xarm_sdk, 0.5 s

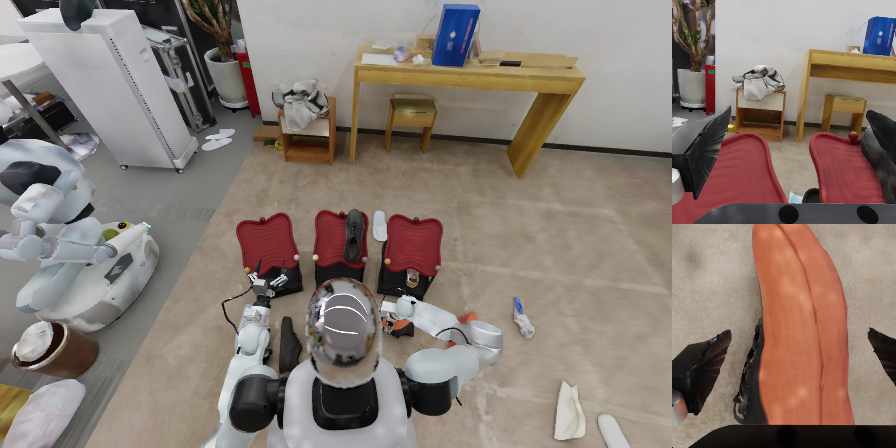R 411 -256 97, 18 21 -96, 97 -21 14, 93. L 500 235 597, 96 -18 19, -20 -98 7, 94. Camera -128 24 1557, 64 -4 -77, -7 -100 0
right.set_servo_cartesian([411.1, -256.2, 97.0, 171.8, -13.9, 79.5])
right.set_gripper_position(846)
left.set_servo_cartesian([499.8, 235.4, 596.7, 20.1, -78.0, 148.8])
left.set_gripper_position(850)

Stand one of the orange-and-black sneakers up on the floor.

right.set_servo_cartesian([417.5, -247.4, 54.3, 171.8, -13.9, 79.6])
right.set_gripper_position(850)
